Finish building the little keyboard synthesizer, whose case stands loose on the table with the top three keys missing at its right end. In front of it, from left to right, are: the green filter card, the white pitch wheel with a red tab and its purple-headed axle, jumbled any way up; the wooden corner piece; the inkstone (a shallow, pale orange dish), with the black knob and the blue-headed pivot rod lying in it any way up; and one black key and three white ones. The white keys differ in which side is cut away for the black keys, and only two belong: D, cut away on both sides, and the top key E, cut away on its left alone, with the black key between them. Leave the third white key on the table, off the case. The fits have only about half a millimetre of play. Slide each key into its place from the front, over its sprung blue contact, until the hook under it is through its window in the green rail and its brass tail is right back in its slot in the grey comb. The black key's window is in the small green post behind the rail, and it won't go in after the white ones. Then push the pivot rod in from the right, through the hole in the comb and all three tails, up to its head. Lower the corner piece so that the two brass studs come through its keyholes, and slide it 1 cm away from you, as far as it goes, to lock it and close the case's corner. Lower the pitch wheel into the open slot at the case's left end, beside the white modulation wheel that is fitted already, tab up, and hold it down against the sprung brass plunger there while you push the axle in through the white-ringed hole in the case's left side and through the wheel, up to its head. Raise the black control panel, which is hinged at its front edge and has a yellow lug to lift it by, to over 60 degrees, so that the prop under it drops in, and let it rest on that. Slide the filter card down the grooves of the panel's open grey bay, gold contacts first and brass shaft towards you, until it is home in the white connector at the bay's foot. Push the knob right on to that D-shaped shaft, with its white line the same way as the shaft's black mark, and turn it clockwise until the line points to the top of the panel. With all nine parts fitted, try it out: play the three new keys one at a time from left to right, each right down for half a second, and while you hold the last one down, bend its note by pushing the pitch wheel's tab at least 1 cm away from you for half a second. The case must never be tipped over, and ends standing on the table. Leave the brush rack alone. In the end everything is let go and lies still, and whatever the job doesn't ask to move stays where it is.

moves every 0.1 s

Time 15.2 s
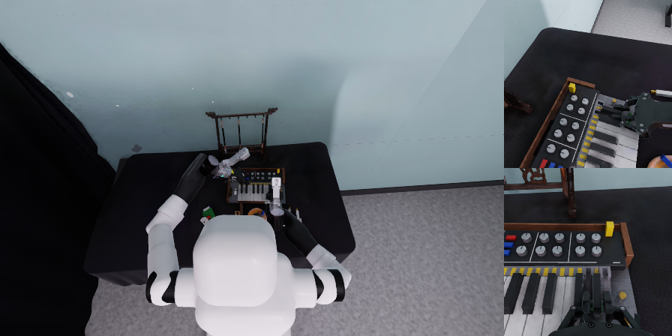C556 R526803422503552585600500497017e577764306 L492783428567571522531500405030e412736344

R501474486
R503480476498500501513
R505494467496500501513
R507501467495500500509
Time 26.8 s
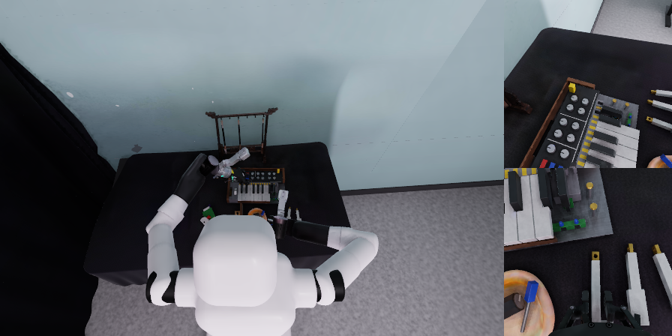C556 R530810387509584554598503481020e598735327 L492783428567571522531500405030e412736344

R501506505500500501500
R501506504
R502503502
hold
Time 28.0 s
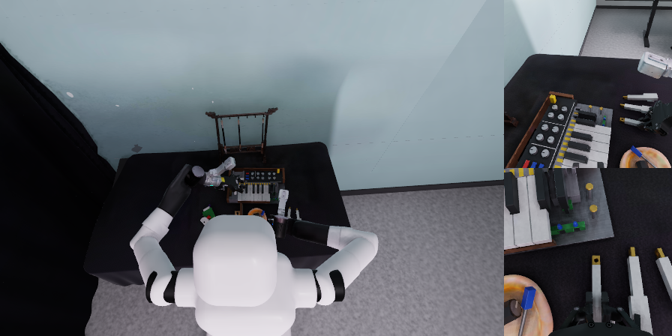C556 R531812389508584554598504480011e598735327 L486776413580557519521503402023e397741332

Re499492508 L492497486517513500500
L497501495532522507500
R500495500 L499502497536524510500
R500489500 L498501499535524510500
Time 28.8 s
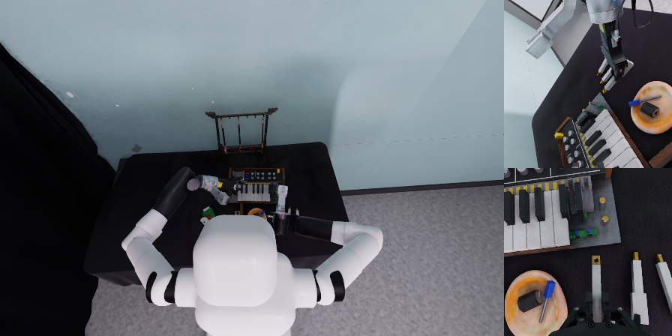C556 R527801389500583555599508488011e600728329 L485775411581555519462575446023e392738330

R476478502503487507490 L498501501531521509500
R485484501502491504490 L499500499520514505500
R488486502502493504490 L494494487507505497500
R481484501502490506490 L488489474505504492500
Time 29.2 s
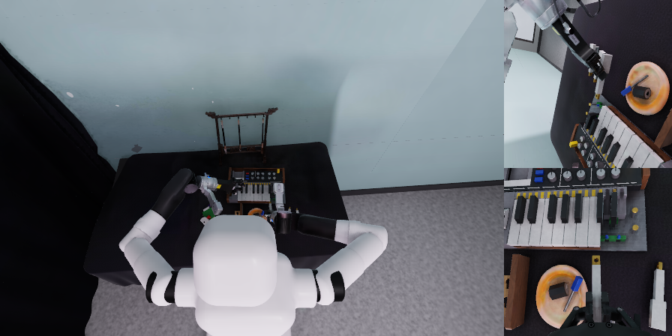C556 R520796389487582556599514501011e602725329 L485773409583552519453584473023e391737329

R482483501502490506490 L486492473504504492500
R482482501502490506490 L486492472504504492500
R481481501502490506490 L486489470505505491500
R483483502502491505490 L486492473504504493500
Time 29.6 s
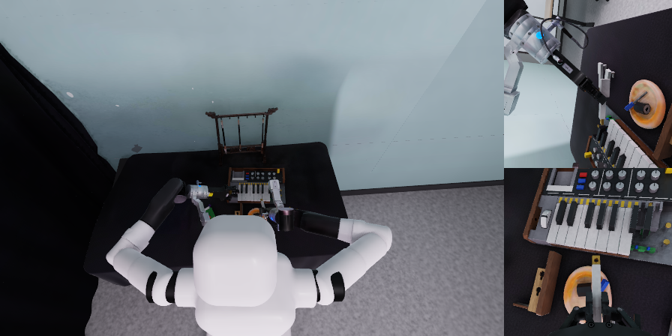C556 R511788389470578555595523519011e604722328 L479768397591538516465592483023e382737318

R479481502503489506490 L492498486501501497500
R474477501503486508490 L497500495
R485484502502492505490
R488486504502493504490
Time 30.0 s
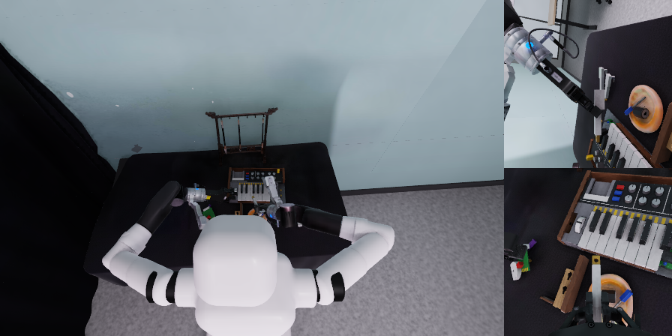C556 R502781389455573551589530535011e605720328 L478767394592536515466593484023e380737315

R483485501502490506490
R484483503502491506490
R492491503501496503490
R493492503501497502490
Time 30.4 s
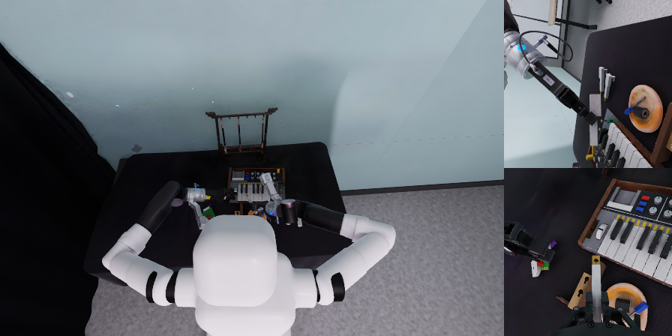C556 R497777390446569548583534544011e605718328 L477767394592536515466593483023e380737315

R490491500501495503490
R490490502502495503490
R493492502501497502490 Le498495503
R494493501501497502490 Le498494503
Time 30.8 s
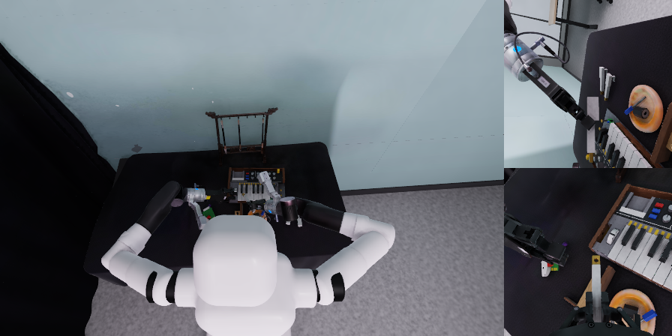C556 R493774390440566545578536551011e605718329 L477767394592536516466593483023e380736315

R493493501501497502490
R494494501500497502490
R493494501500497503490
R496495502
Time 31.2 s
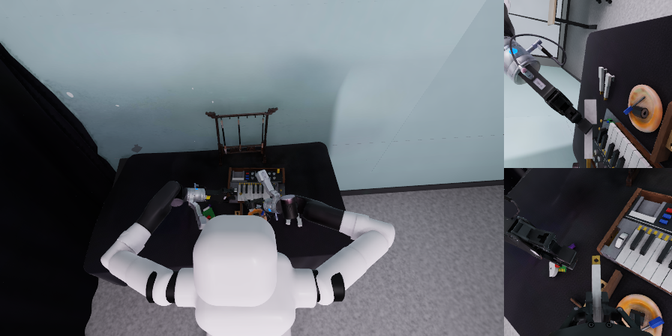C556 R491772390436565542575538554011e605718329 L477767394592536515466593483023e379735316

R498497501
R499498500
hold
hold
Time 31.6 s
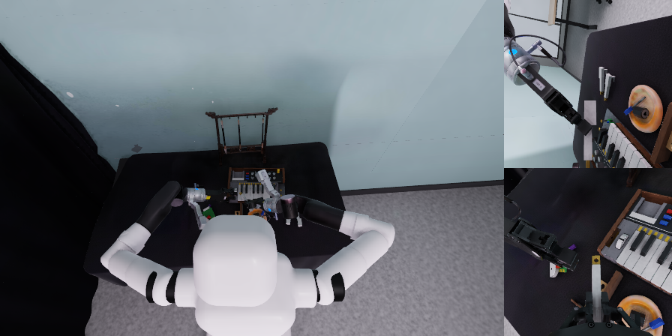C556 R491772390436564542575538554011e604718329 L477767394592536515466593483023e379735316

hold
hold
hold
hold
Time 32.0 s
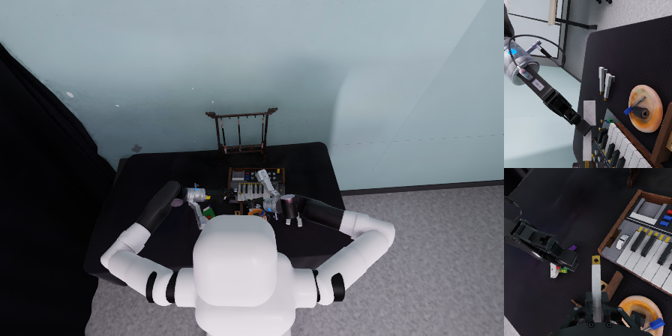C556 R491772390436564542575539554011e604717329 L477767394592536515466593483023e380735316

hold
L507503502
L512504502500500502500
L513505502
L511503501
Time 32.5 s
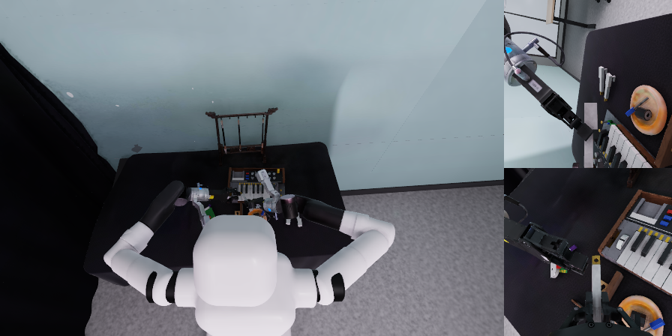C556 R491772390436564542575539554011e604717329 L481768395591537516465592483023e381736318

L507503501
L505504501
L506504502500500502500
L507504501
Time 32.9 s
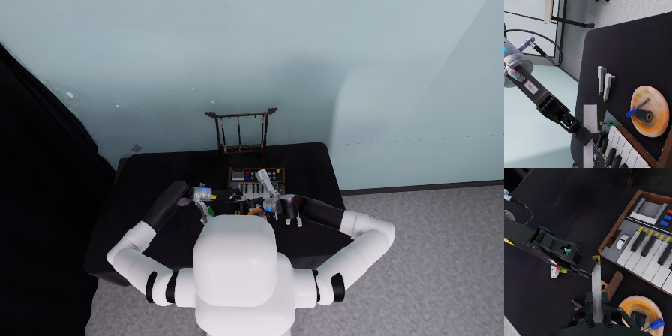C556 R491772390436564542575539554011e604717329 L484770395591539516464592483023e383737319

L507503501
L506504500
L503503500
hold
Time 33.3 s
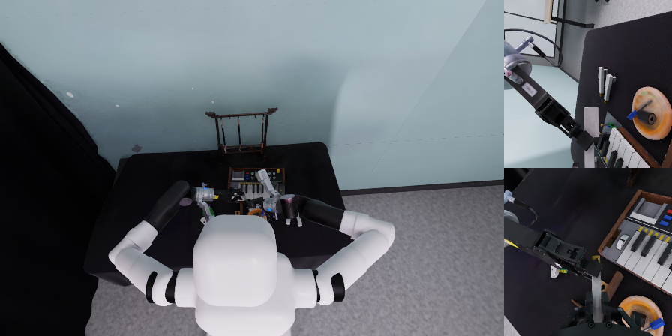C556 R491772390436564542575539554011e604717329 L486770395591539516464592483023e384738319

L500502500500500500477
L500501500500500500477
L500501500500500500488
L500501500500501500488
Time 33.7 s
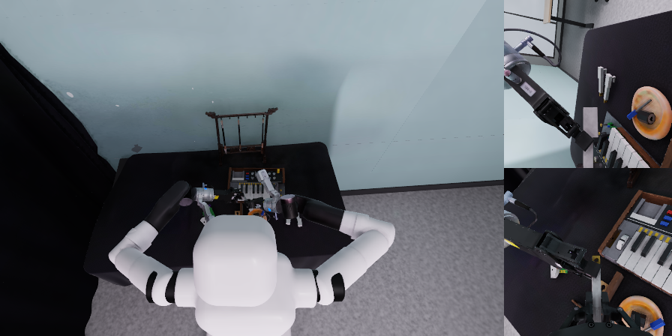C556 R491772390436564542575539554011e605717329 L486770395591539515464592484012e384738320

L500501500500501500488
hold
hold
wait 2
R499500501500500500514
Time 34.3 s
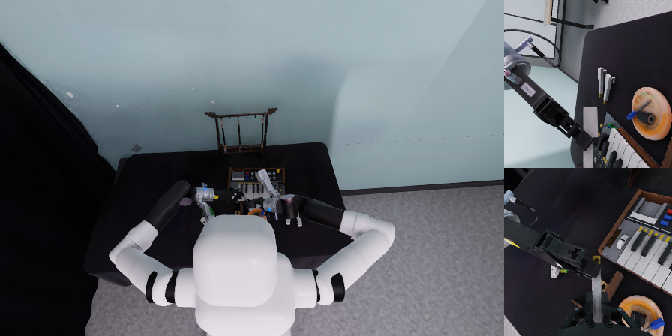C556 R491772390436564542575539554011e605717329 L486771395591539515464592484012e384738320

R499500501500500500513
R500500500501500500511
hold
hold
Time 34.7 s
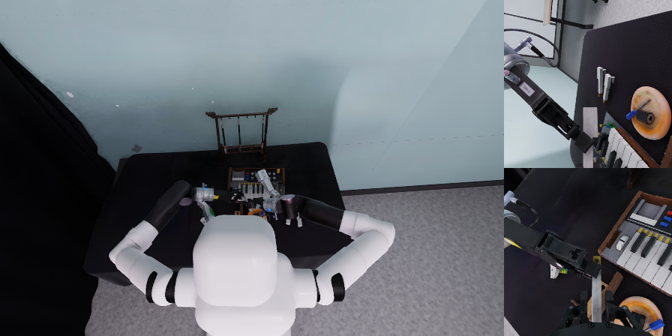C556 R491772390436564543575538554023e605717329 L485771395591539515463592484012e384738320

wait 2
R508492495
R516484490
R516480489501501495507 L492507496496500498490
R510482489502502491507 L483515491492501496490
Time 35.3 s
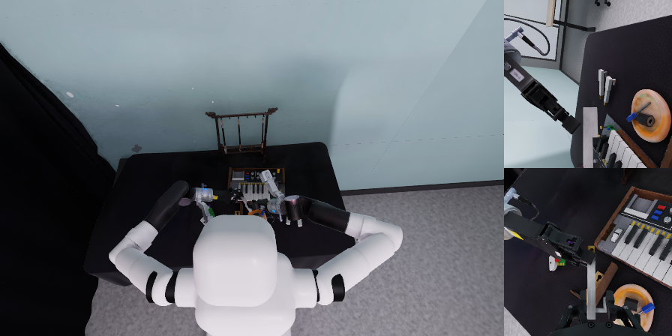C556 R496768386439567543577537553025e608714326 L485771395592538514465592483012e384738320

R500484490503501489505 L485515494473492494490
R496487491502501487500 L494507499456483493490
R494490495513485483500 L497504499450481494490
R494493499523469481500 L498503498450482494490
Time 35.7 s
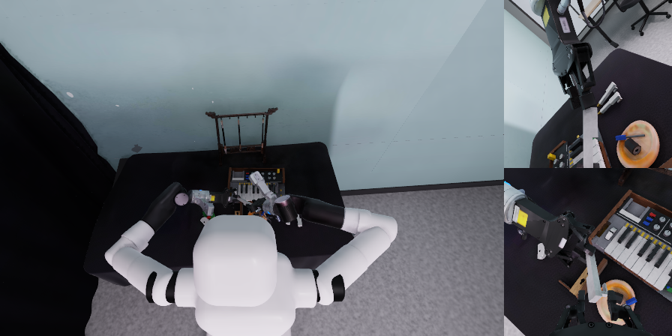C556 R496763383450574546575509566029e604711331 L481774394593535512485564425012e382736319

R499499499520471482500 L493508495470492497490
R500500499514477486500 L489511493490500498490
R499499499512482489500 L487512495495500498490
R501499501510487492500e500497501 L489512495495500499490
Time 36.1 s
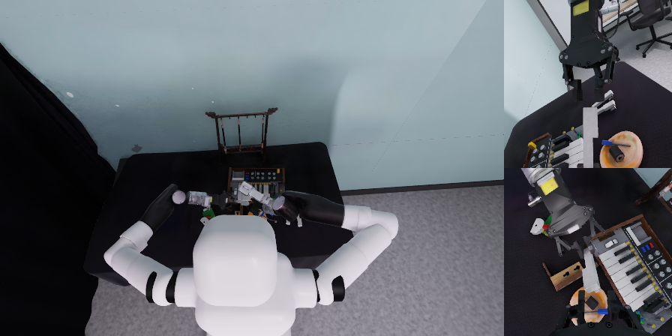C556 R496763383450574546549480585029e604707333 L478777392594534508490549413012e381736319

R499500498514478487500 L493508497
R500500499521469481500 L497504498
R500497497513481484500 L499502498
R499495495503496489500 L500502498
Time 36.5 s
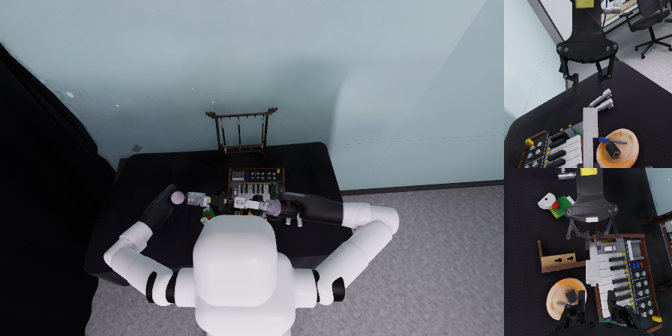C556 R496763382454576546516457589029e602702335 L477778392594534507490548413012e381736318

R496494495502500492500 L500502498
R495493496502500493500 L500502499
R495494495501501492500e481484517
R495493496501501492500e479480517
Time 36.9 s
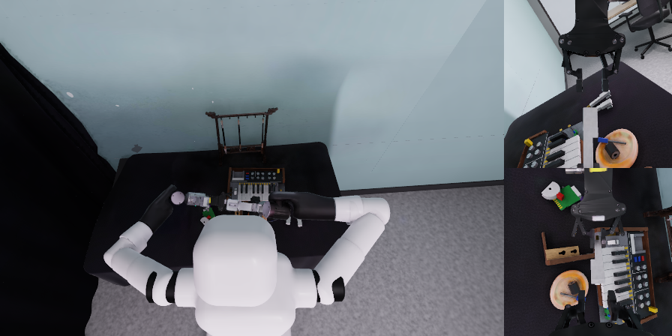C556 R495762380464581546512455588029e596699341 L477778391594534507490547412012e381736318

R497493500502499495500
R498496502
hold
hold
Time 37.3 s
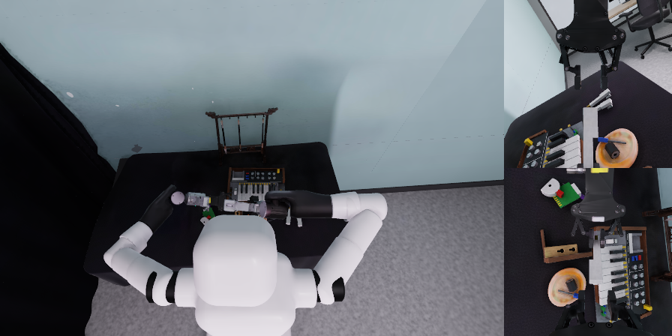C556 R494761380466581547510454588029e593696343 L477778391594534507490547412012e381736318

hold
R497505504501501498500
R494509506501501497500
R493510504500501497500e484491511
R495508504e486484508
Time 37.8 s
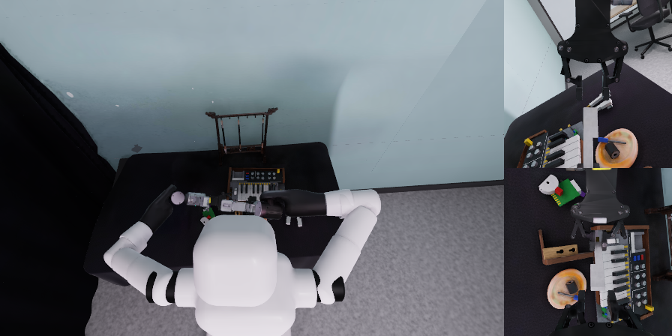C556 R492764381469582548511453588029e590695346 L477778391594534507490547412012e381736318

R498503505501500498500
R499503504
R498505504
R498506503e491483503
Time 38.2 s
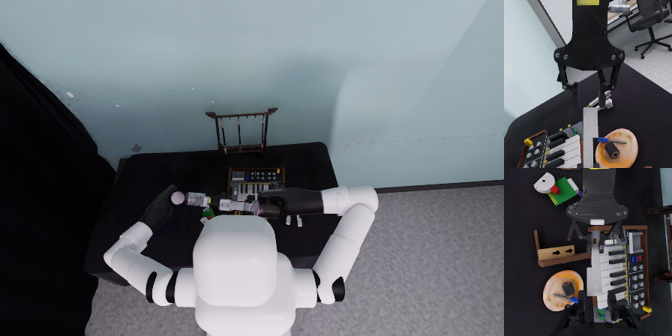C556 R491766383470583548510453588029e587692348 L477778391594534507490547412012e381736318

R498507502e489478503
R500502506
R500501504
Re497495501
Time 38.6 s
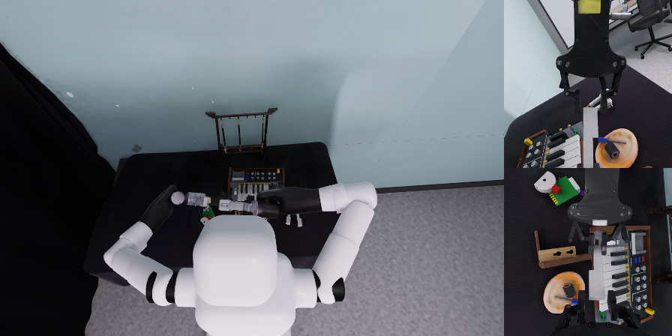C556 R491767384470583548510453588029e585688348 L477778391594534507490547412012e381736318

R500499501500500500471e497495501
R500499501501500499471
R500500500500500499481
R500500500500500500481
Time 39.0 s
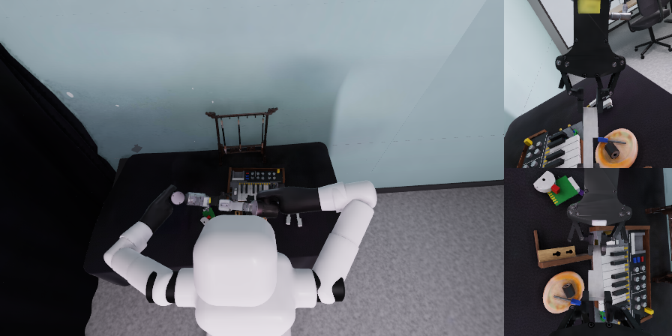C556 R491767384471583548510453587019e584686349 L477778391594534507490547412012e381736318

R500500500500500500481
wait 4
L500499500501500500514
L500499500500500500513
L500500500500500500511
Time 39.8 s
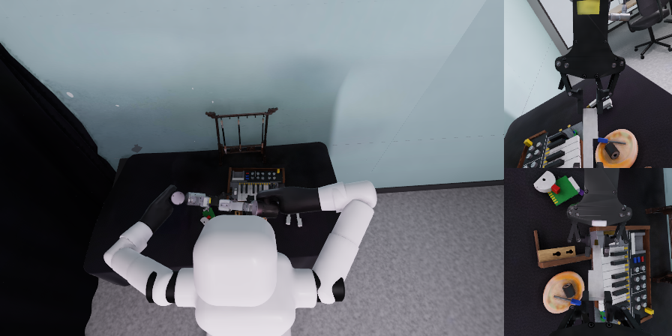C556 R491767384471583548510453588019e584686349 L477778391594534507489547412023e381736318

L499500500
hold
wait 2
L486495499
L472490498
